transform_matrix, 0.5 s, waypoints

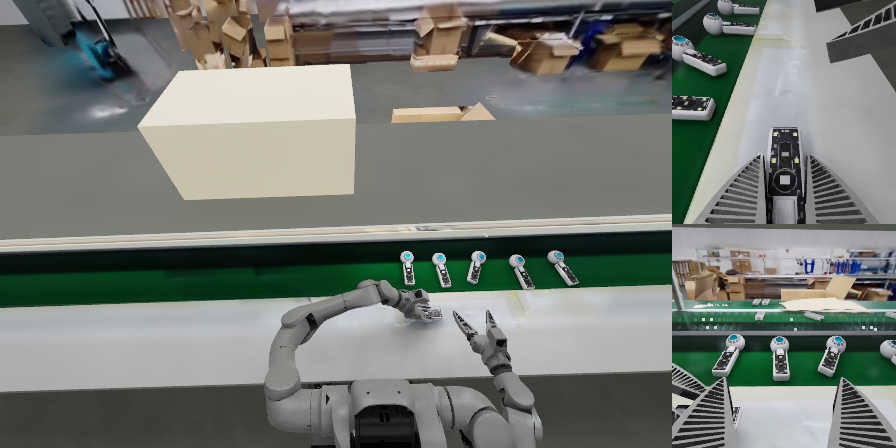R 344 -429 160, 93 -1 -36, -1 -100 0, 119. L 388 -296 62, 2 -71 -71, -100 -3 0, 45. Camera -82 78 1270, 63 1 -78, -2 -100 -3
right matrix: 0.364 -0.011 0.931 0.344 0.000 -1.000 -0.012 -0.429 0.931 0.005 -0.364 0.160; gripper: 0.119
left matrix: 0.024 -0.999 0.024 0.388 -0.706 -0.034 -0.707 -0.296 0.707 0.000 -0.707 0.062; gripper: 0.045

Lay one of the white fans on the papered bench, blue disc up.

left matrix: 0.026 -0.999 0.025 0.384 -0.704 -0.036 -0.709 -0.300 0.709 0.001 -0.705 0.044; gripper: 0.039
